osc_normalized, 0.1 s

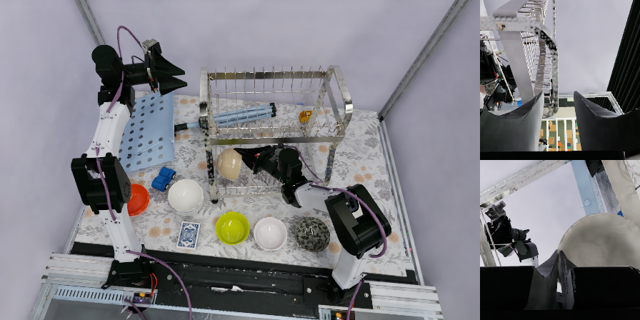R 384 33 183, 63 76 -12, -35 14 -92, 5. L 454 203 417, 25 -97 3, 0 3 100, 38. Camera -123 6 954, 52 2 -85, 8 -100 2

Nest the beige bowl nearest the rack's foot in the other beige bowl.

[0.003, -0.005, -0.001, 0.000, 0.000, 0.000, 1.00, 0.000, 0.000, 0.000, 0.000, 0.000, 0.000, 0.13]
